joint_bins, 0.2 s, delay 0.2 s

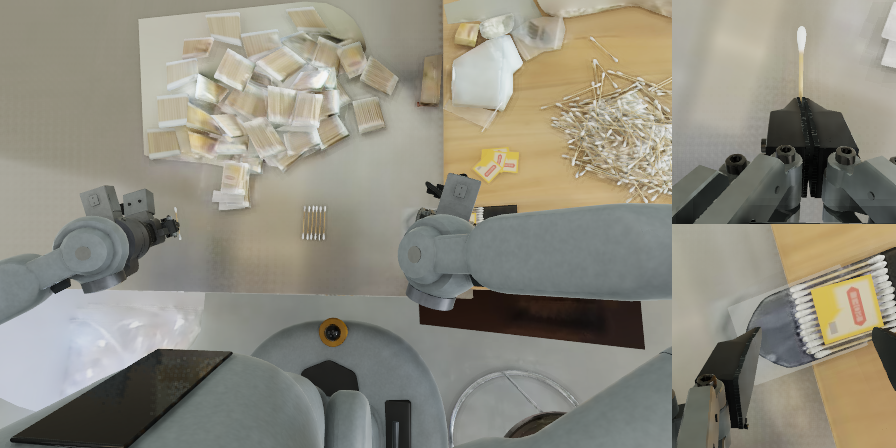R joints -140 -36 60 127 137 22 51, 343 -264 67, 36 -11 -93, -30 -95 0, 61. L joints 35 -23 37 -123 -112 10 -68, 342 285 35, 34 11 -93, 29 -96 0, 4. Camera 156 -196 850, 22 17 -96, 4 -99 -17

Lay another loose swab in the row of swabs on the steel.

135 142 122 126 128 127 129 160 125 118 133 128 136 142 130 4
